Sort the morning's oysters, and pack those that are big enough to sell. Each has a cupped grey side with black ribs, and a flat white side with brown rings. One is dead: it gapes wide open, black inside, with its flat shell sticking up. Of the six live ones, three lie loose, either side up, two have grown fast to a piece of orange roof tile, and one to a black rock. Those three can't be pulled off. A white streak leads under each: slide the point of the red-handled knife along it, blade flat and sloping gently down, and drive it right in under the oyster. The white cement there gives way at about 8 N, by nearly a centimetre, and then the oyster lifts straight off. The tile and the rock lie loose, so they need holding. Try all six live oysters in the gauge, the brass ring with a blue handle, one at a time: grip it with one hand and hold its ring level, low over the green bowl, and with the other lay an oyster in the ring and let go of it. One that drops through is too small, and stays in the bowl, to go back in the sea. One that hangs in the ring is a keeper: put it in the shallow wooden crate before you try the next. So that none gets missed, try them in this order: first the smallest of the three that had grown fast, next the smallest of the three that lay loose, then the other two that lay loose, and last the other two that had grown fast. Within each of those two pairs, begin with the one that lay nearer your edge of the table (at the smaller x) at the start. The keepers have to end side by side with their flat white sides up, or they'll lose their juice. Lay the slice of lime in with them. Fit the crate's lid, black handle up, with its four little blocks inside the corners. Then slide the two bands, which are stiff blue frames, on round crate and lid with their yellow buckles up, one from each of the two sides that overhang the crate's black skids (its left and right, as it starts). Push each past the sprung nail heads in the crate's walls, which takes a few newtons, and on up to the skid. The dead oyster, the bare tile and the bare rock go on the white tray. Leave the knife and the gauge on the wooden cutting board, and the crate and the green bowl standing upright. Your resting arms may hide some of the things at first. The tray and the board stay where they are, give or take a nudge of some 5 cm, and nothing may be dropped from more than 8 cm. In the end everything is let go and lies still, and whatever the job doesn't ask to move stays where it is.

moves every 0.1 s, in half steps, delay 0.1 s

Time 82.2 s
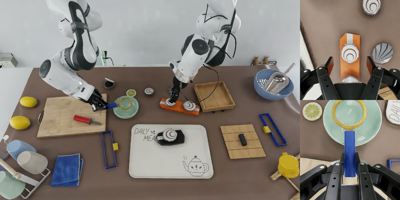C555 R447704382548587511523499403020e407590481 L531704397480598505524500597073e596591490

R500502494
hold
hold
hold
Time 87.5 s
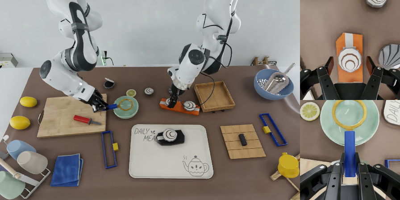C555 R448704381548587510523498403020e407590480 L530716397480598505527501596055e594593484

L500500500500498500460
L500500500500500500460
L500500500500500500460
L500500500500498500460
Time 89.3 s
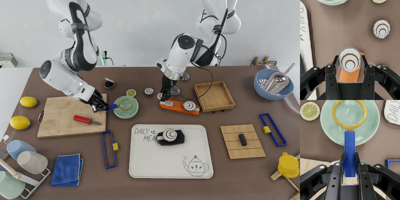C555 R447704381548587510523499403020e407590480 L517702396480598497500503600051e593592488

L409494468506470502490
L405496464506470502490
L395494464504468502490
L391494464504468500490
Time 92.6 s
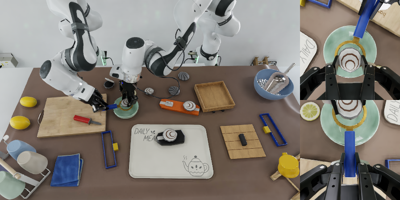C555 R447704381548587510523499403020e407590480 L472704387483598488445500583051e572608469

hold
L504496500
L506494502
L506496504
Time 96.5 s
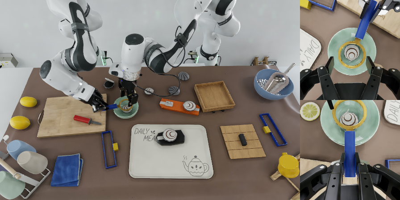C555 R447704381548587510523499403020e407590480 L473698386483598487443501582071e574606471

L563498553504488500500
L563510555502490502500
L557514551502490506500
L551516547502492506500
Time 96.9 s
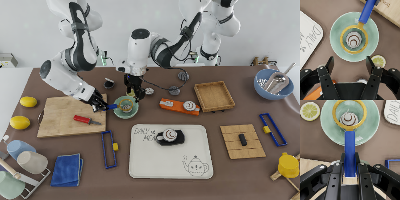C555 R447704381548587510523499403020e407590480 L483699392487598486439503579071e578601476

L541512541504494506500
L531506537504494508500
L521502530502494508500
L515502526502494508500
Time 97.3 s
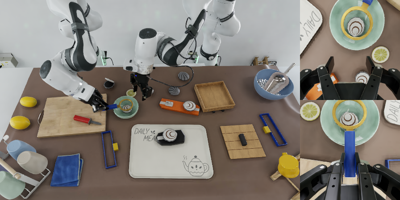C555 R447704381548587510523499403020e407590480 L489701396487598486437503578071e582598480

L511500524502496508500
L510500520502496508500
L506498516502496508500
L506496516502496508500
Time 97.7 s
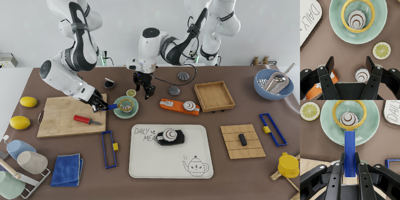C555 R447704381548587510523499403020e407590480 L492703399488598486436503577071e583596483

L506496516502496508500
L502496516502496508500
L498494512502498508500
L494492510502498508500
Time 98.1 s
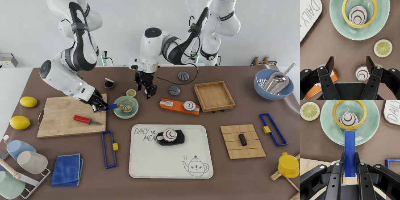C555 R447704381548587510523499403020e407590480 L494704400488598485435503576071e584595484

L492492508504498508500
L492490506504498508500
L490492506502498508500
L492492504502500506500
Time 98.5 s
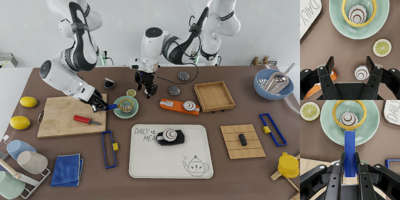C555 R447704381548587510523499403020e407590480 L494703401486598486434501575071e585595484

L496494504
L498498502
hold
hold
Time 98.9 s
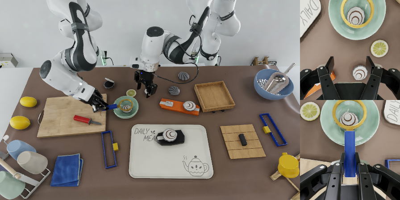C555 R447704381548587510523499403020e407590480 L493702401485598486434500575071e585595485

hold
hold
hold
L508508520
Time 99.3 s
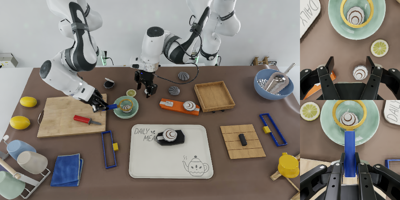C555 R447704381548587510523499403020e407590480 L493702401484598487434500575071e585595485

L517516540
L527528563
L536532577
L540530579
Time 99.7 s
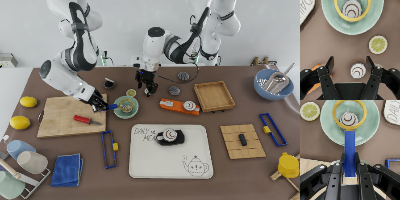C555 R447704381548587510523499403020e407590480 L495707408484598487435499576071e586594488

L538534571
L531534557498498500500
L523534545
L513526532
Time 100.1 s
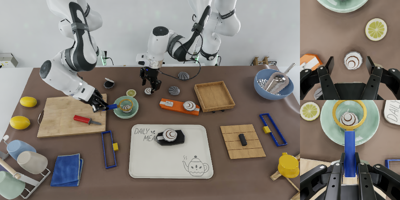C555 R447704381548587510523499403020e407590480 L500712416484598487436500577071e588592492

L506524520
L500522512
L496520508
L494520504
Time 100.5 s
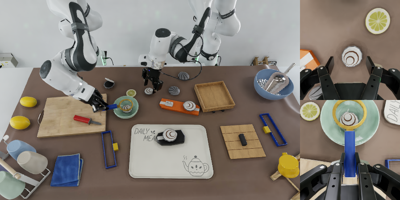C555 R447704381548587510523499403020e407590480 L502716419484598487436500577071e589592493

L490522502
L488520502
L488524500
L488526498
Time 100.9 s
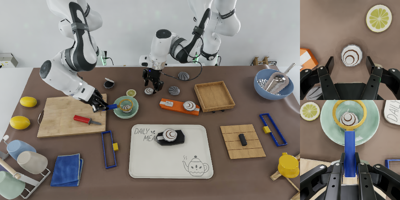C555 R447704381548587510523499403020e407590480 L503718420484598487436499577071e588592492

L488524498
L488518498
L488514496
L488510496
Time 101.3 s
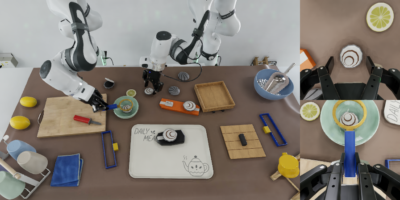C555 R447704381548587510523499403020e407590480 L503720420483598488436499577071e588592491

L488508496
L488508496
L488506496
L488504496
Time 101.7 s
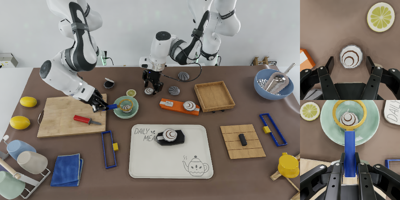C555 R447704381548587510523499403020e407590480 L502721420484598487435499576071e587592491

L490502494
L494500492
L498498492
L500498496
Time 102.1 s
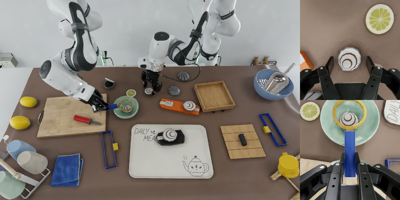C555 R447704381548587510523499403020e407590480 L501721420484598487435500576071e587593490

hold
hold
L502500502
L504500502
L504500502
L504500502
L504500502
L504500502
L504500502
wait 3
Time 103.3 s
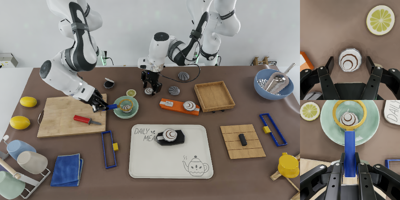C555 R447704381548587510523499403020e407590480 L501721419484598487435500576071e586593490

L502498500500502500460
L502498500500502500460
L502498500500502500460
L502498500500502500460
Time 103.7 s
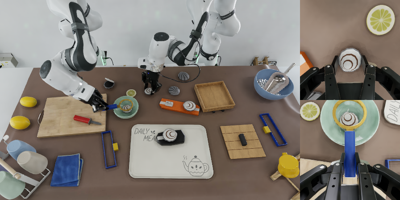C555 R447704381548587510523499403020e407590480 L501721419484598487435500576051e586593490

L502498500500502500460
L502498500500502500460
L502498500500500500460
hold
